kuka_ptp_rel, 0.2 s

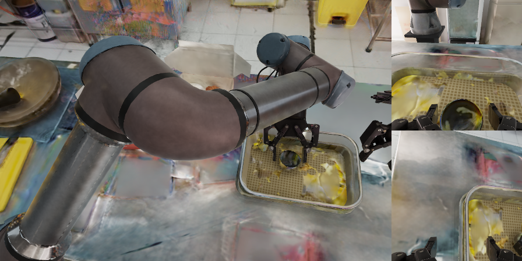R joints 69 -79 109 -99 -82 -23, 450 -293 120, -28 26 -92, 2 96 27, 70. L joints 50 -38 62 -70 -125 -28, 458 -103 55, -81 -8 -59, -8 100 -2, 72. Camera 71 5 769, 52 19 -83, 20 -97 -9

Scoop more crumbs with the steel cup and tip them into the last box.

R: PTP_REL {A1 0.02, A2 0.05, A3 0.01, A4 -0.06, A5 0.01, A6 0.02}
R: GRIP(70.2)
L: PTP_REL {A1 0.14, A2 -0.01, A3 -1.03, A4 1.12, A5 0.11, A6 0.10}
L: GRIP(73.7)
